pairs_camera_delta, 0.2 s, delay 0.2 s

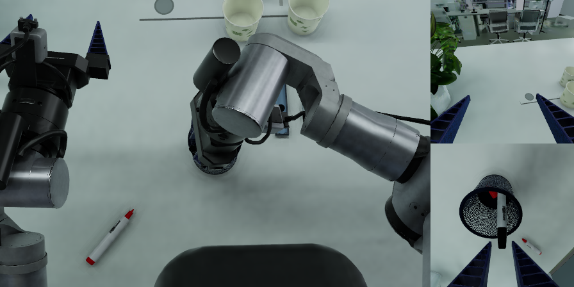R -31 6 1035, -22 27 94, 16 96 -24, 34. L -233 -185 969, 10 -86 49, 99 10 -2, 103. Camera 1129, 0 -24 -97

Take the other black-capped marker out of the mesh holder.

R: position x=-1 y=+3 z=+10 rotation rx=-0.1 ry=+0.1 rz=+0.1 grip=-34
